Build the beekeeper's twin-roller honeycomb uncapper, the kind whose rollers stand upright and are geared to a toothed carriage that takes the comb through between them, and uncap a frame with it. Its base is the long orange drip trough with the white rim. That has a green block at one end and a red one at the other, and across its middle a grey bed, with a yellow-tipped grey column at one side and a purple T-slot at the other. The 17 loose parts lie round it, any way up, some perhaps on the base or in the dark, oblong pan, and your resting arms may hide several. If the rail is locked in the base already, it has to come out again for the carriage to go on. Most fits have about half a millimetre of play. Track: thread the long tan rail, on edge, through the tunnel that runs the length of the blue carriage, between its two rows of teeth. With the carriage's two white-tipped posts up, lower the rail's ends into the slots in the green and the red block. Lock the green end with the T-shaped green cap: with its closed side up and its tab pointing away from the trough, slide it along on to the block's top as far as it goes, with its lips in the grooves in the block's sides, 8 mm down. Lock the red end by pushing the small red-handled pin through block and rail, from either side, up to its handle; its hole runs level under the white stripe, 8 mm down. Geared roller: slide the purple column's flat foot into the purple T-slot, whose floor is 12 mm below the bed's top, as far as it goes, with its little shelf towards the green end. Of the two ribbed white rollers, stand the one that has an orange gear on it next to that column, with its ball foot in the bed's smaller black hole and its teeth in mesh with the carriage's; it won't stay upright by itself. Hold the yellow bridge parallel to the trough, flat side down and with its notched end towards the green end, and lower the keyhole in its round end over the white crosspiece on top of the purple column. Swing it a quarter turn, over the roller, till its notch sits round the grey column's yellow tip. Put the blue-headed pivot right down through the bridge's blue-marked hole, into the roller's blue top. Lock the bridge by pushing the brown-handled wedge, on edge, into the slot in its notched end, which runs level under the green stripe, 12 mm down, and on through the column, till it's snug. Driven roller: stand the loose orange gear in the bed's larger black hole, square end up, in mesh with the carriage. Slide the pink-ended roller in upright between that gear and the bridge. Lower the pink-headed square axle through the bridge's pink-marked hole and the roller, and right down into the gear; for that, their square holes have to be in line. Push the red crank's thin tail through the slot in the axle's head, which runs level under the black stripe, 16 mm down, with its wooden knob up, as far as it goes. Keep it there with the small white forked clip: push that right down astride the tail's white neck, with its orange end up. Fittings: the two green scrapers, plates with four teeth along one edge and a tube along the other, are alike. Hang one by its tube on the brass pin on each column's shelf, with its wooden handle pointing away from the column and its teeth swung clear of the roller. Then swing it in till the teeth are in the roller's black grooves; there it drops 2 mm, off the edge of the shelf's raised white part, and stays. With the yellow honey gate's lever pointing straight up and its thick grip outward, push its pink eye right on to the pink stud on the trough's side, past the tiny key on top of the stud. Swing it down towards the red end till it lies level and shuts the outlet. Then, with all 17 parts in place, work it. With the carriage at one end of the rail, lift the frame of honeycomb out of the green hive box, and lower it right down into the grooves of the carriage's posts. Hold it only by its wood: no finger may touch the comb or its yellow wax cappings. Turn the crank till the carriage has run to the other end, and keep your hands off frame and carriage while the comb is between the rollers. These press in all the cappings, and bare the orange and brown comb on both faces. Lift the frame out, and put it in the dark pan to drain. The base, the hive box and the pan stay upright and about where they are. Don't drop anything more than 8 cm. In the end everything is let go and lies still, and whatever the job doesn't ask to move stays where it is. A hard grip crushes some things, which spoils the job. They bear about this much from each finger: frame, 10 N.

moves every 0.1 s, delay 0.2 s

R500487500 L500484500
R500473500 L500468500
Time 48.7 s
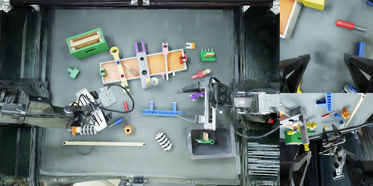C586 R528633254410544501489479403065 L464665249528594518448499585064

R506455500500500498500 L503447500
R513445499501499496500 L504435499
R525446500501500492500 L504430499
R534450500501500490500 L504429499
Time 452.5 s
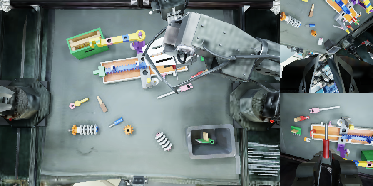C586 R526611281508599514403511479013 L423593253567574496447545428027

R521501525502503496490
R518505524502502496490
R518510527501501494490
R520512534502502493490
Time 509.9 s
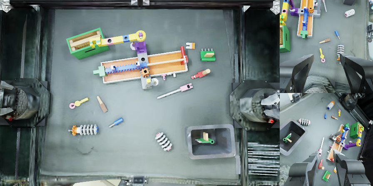C586 R569592245431572499451453573028 L420597253567575502485511598048

L503495499
L502495499
L503495499
L503495498
L502495498
L502495498
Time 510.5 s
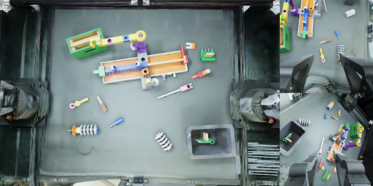C586 R569592245431572499451453573028 L420597254567575503484510598048

L502495498
L502495498
L502495499
L502495499
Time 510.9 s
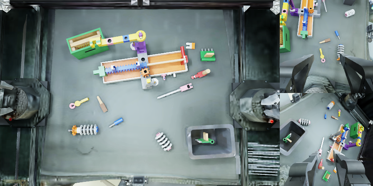C586 R569592245431572499451453573028 L420597253567575502485511598048

L505500498504508501500
L507504498508514503500
L509507499509516504500
L510510498509517505500
L510512496508518505500
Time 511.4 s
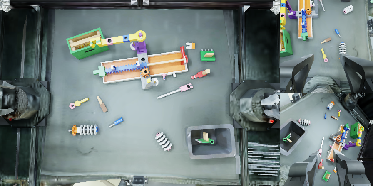C586 R569592245431572499451453573028 L421598253565576501498501600048

L509513495508519506500
L509512496508518505500
L509512495509518505500
L509512495509519505500
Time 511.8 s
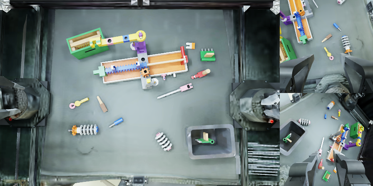C586 R569592245431572499451453573028 L423603253560580496521489597048

L510512494509521504500
L510512494508520504500
L509512493508519504500
L509512492508520503500
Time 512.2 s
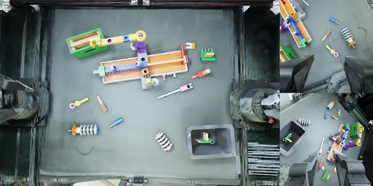C586 R569592245431572499451453573028 L425607253555583493543479588048

L509512491508521503500
L509512492508521503500
L508512492508521503500
L508512491507521503500
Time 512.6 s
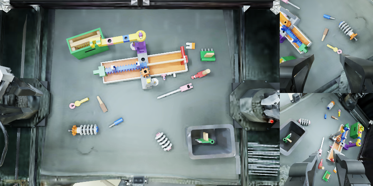C586 R569592245431572499451453573028 L427611251549586490563472573048

L507512491507520503500
L507512491507520503500
L507512490507521503500
L507512490507521502500
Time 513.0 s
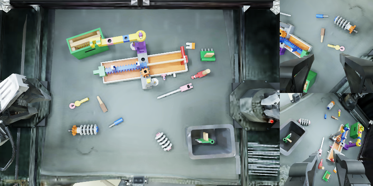C586 R569592245431572499451453573028 L429615250544589488579468552048

L507513490507521502500
L506513489507521502500
L506512489506521502500
L505512489506521502500
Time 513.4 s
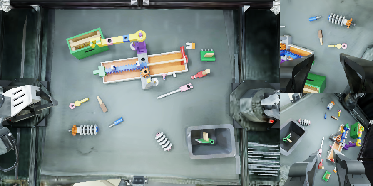C586 R569592245431572499451453573028 L431620248538592487590466528048

L505512489506521502500
L505512488506521502500
L504513488506521502500
L504513488506522502500
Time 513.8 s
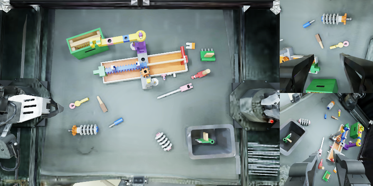C586 R569592245431572499451453573028 L433624246532594486595467501048

L504513488506522502500
L503513487505521502500
L503513487505521502500
L502513487505522502500
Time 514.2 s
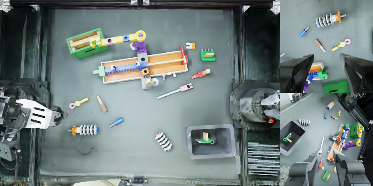C586 R569592245431572499451453573028 L435629243527595486592471474048

L502513487505522502500
L501513486505522502500
L501513486505522502500
L500513486505522502500
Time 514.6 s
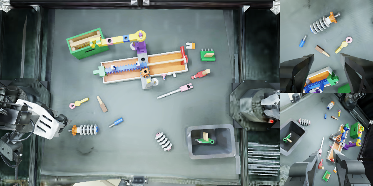C586 R569592245431572499451453573028 L436634240521597487583475449048

L500513486504521502500
L499514486504521502500
L499514487504522502500
L498514487504522503500
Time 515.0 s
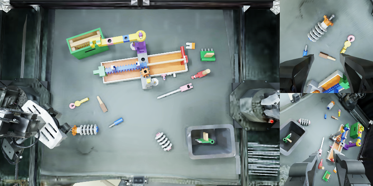C586 R569592245431572499451453573028 L436638237516598489567481429048

L498515486504522503500
L497515486504522503500
L497515486504522502500
L496516487504522502500
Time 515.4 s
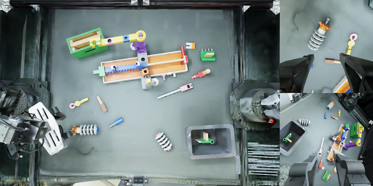C586 R569592245431572499451453573028 L437643233510599491547487412048

L496516486503522503500
L495518486503522503500
L495518487503521503500
L496513490502514502500
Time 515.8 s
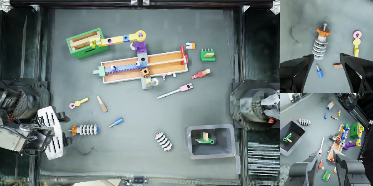C586 R569592245431572499451453573028 L436649230505600494523493403048

L497511492501509501500
L497511494501507501500
L497511494501506501500
L498509495500505501500
